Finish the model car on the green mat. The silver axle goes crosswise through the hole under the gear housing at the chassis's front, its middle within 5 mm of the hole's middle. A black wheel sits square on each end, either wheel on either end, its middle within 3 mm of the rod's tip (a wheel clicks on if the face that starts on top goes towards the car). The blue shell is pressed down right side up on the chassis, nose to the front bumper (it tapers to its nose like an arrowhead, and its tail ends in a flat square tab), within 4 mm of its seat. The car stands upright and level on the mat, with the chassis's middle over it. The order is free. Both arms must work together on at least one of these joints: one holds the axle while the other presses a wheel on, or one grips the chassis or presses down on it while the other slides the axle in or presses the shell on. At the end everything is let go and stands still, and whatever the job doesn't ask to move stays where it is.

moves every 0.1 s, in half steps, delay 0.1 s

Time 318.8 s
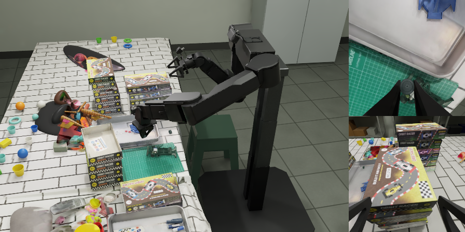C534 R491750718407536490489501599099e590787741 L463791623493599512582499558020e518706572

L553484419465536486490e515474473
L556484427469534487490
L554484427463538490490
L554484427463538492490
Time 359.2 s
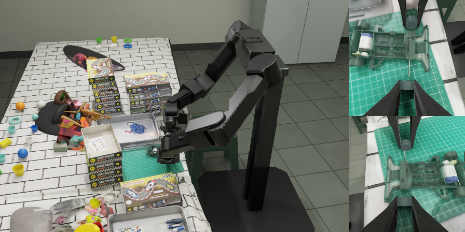C534 R494806624497567426400501505019e531771728 L492806600500579561600501500019e540715549

L507500529
L507500527
L506500519
L506498515
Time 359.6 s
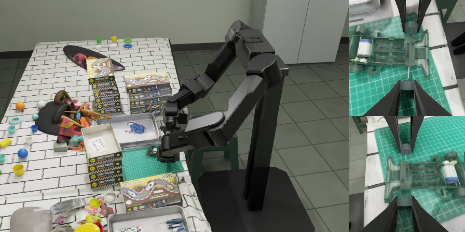C534 R494806624497567426400501505019e531771728 L492806603500579561600500499019e539715549

L507500511
L505500511
L505500511
L505500511
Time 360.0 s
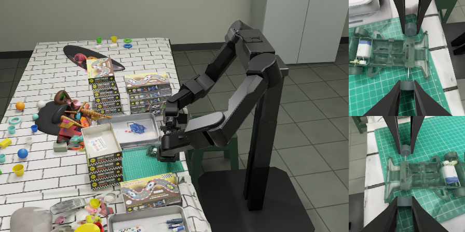C534 R494806624497567426400501505019e531771728 L492806603500579561600501499019e539716549

L505500509
L504500504
hold
L498500496
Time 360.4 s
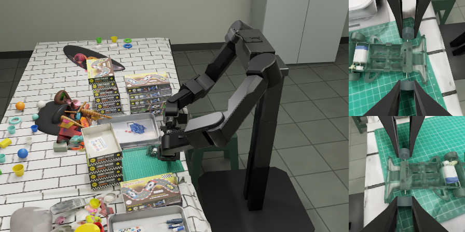C534 R494806624497567426400501505019e531771728 L493806605501579562600500498019e539716550

L498498496
L498500496
L498498496
L498498496
L498498496
L498498496
L498498496
hold
R498500500
hold
R498502502500498500500
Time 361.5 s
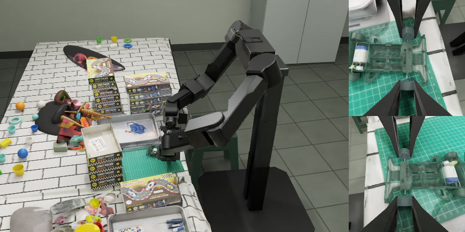C534 R494806624497567426400501505019e531771728 L493806605501579562600500498019e539716550

hold
R496502502
hold
hold
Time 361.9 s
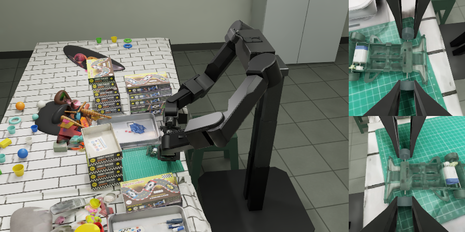C534 R494806624498567426400501503019e530771728 L493806605501579562600500498019e539716550

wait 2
R496502500 L498500502500502500490
R494502497 L497500506
R497502494 L495500506500502502490
R499502492 L495500510
R499500490 L497500512
R499498490 L498500516
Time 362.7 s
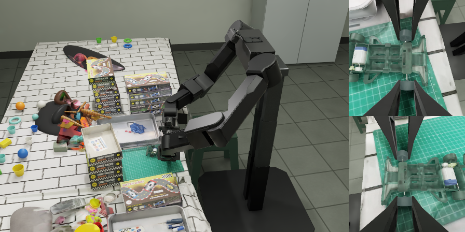C534 R492806623498567426400501504019e529770726 L493806605501579561600500497019e539716550

R501498488 L498498518
R500500500 L500500500500500500490
R500500500
hold
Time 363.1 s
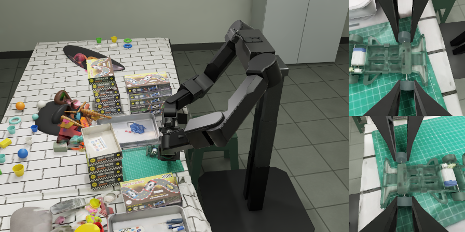C534 R492806622498567426400501504019e529770726 L493806605501579561600500497019e539716550

hold
R500500498 L500500504
R500500496 L499500508
R500500496 L499500508
R500500496 L499500508
R500500496 L499500508
R502500496 L499500508
R502502496 L499500508
R502500496 L499500508
R500500496 L499500508
R500500496 L499500508
R500500496 L499500508
L499500508
R502500496 L499500508
L501500506
R502500496 L499500508
R501500492 L501500510
R501500488 L501500514
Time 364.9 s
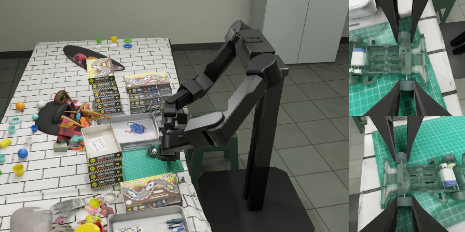C534 R492806622498567426400501504019e529770725 L493806605501580561600500498019e539716550

R501500490 L501500514
R503500492 L501500514
R505500494 L501500514
R505500494 L501500514
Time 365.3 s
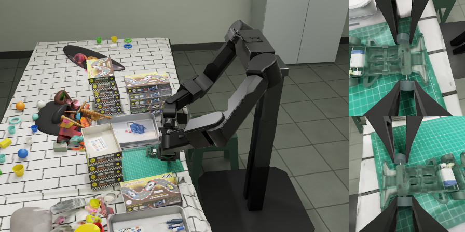C534 R492806621497567426400500504019e528770725 L493806605501580560600500498019e539716550

R505500494 L501500514
R505500494 L501500512
R505500494 L501500512
R505500494 L501500512
R505500494 L501500512
R505500494 L501500512
R505500494 L501500512
R505500494 L501500512
R505500494 L501500512
R505500494 L501500512
R505500494 L501500510
R507500495 L501500512
R509498493 L501498512
R511498493 L501498512
R513498491500498500500 L501498512
R515496492 L501498514
R517496490500496500500 L499496514
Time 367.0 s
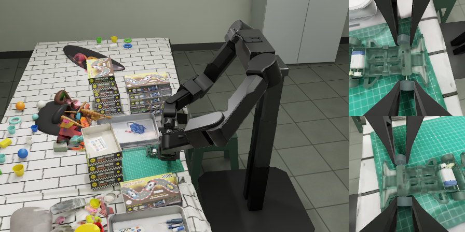C534 R492806621497568426400500504019e528770725 L493806606501580560600500498019e539716550

R517496490 L499496514
R517496492 L499496514
R517496492 L499496514
R517496490 L499496514
R515496490 L499496514
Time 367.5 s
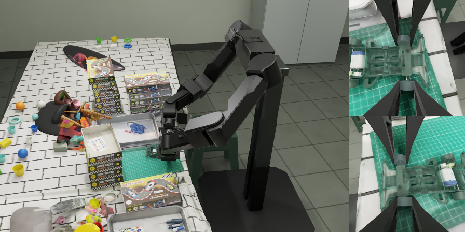C534 R492806621497568427400500504019e528770724 L493806606501580560600500498019e539716550

R515496492 L499496512
R515498492 L499496514
R515498492 L499498512
R513500493 L499496512
R511500495 L499496512
R506500499 L499498512
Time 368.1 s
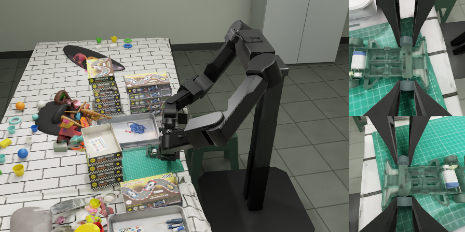C534 R493806620498568427400500503019e529770724 L493806606501580560600500498019e538716550

L499498510
L499498510
L499498510
L499498510
L499498510
L499498510
R500500504 L500498504
R501500506 L498498498
R501502506498500500514 L498500498500500500514
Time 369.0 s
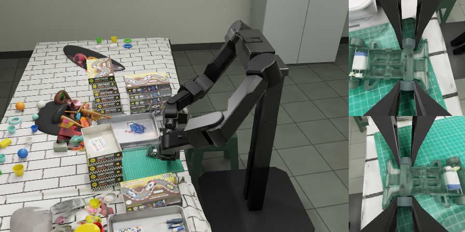C534 R494806620498568427400500503019e529770724 L493806606501580560600501498019e538716550

R499502506498500500512 L496500498500500500511
R495502508500502500508 L498498498500500500509
R489498509 L497498494
R487498509 L497498494
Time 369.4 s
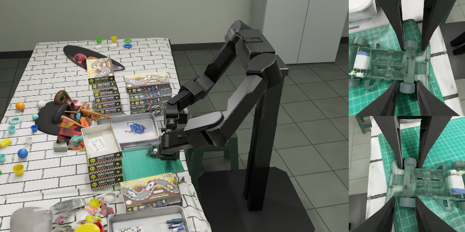C534 R495806620499567426400501502030e530771724 L493806606501579561600501497029e538716550

R489500509 L497498494
R489494507 L497492494
R491488507 L497486492
R491482509 L495474489
R489476509 L493462489
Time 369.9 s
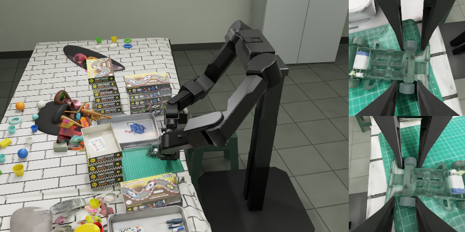C534 R496806620500568427400501501030e530771724 L493806607502580561600500497029e538715550

R489470507 L469450487496490504500
R489464505 L451450485490482503500
R494466501496502502493 L425452490484476502500
R500472500496504502493 L404454496480468502500
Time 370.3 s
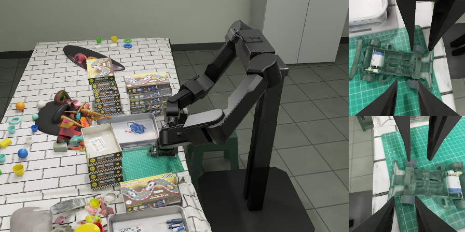C534 R496804621500569427400501501029e530771725 L489799606499582557600498505029e537712550

R506480499 L391464527477468504540
R513484495 L395470557482470502540e446502555
R513486495498502502500 L420486588488480501540e445518563
R515488494 L430488607496482502526
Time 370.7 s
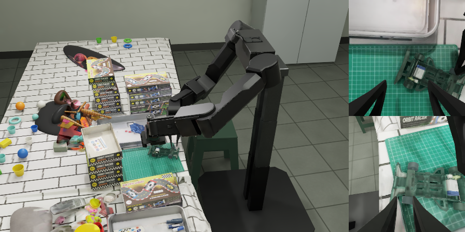C534 R499802620499568427400502503023e532772725 L468792617487590542596501527073e527710560

R509488495 L450502611496486498515
R500490498 L452506612496486498505
R494492501 L448506611498482498500
R492490499 L446508609498482500500
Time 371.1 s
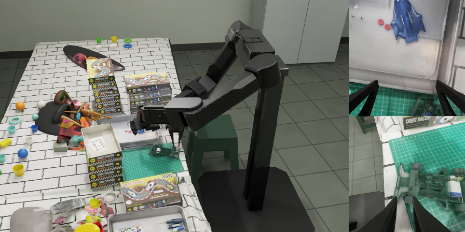C534 R501801620499568427400502503023e533773725 L459792639485591539594501535087e518714574

R492492499 L456518594498478500500e473544582
R492492499 L462526576500474498500e484548571
R494492499 L474532556502474498500
R494492499 L476532534498476498500
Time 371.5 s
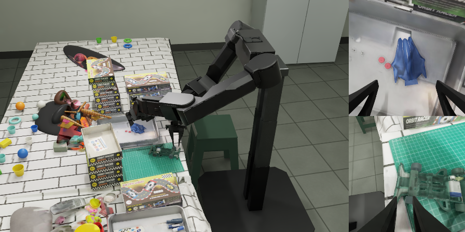C534 R501801620499568427400502503023e533773725 L452795659479591536588501548087e512720591

R494494499 L483520524500482498500
R494494499 L486518517500486498500
R496496500 L489514505500488498500
L490512499500490500500
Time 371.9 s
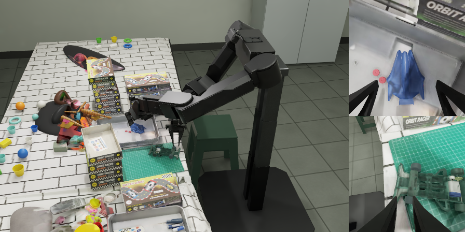C534 R501801620499568427400502503023e533773725 L450798666476591533583501556087e511724598

L493508493500494500500
L495506491
L495504489
L495504489
L495504489
L495504489
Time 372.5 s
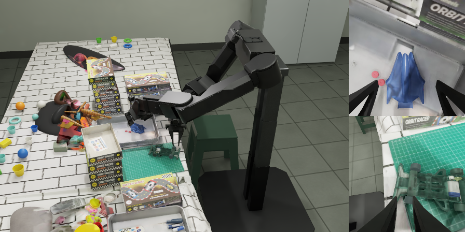C534 R501801620499568427400502503023e533773725 L449799666475591532581501558087e511724599

L497502494
L498500496
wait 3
R506498499500506500500 L502504498
R513496495500512500500 L504506496
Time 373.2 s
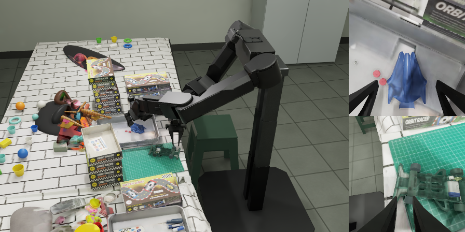C534 R500801620497568427400501505023e534774725 L449799666475591532581501559087e511725599

R525496493498510500500 L505510492
R529504491498508498500 L505508490
R517502496 L501506490
R514504497500506500500 L503506492
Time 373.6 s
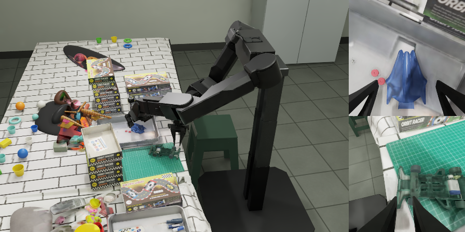C534 R502800619491568427401501512023e538776724 L449801665475591532581501559087e511725599

R514506497500508500500 L505506494
R521508496 L505508492
R514506497 L507508491
R504502500 L507508493
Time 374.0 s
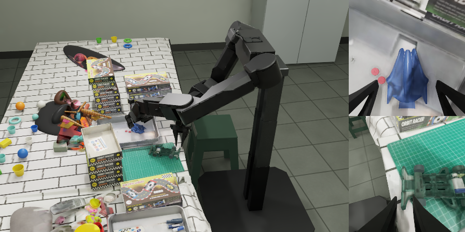C534 R504800618489568427401501516023e541778724 L449801664475591533580501559087e511726598

R504502500 L507506495
R504504500 L504504498
R502504500 L504502498
R504504500
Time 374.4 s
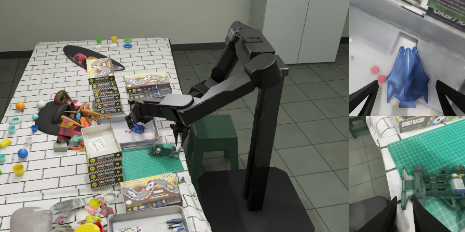C534 R504800618489568427401501516023e541778724 L450802664475591533580501559087e512726598

R502504500 L504502498
R502504500
R502504500
hold
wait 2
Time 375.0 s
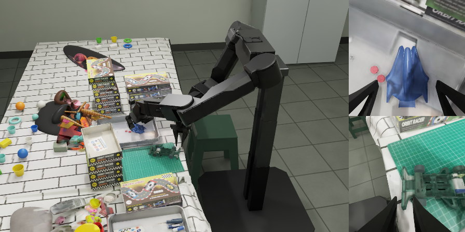C534 R504800618489568427401501516023e541778724 L450802664475591533581501559087e512726598

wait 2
R502506500 L500504498
R504512502 L502508496
R504516502 L503512492
R502520502 L505514490
R500524504 L503512490
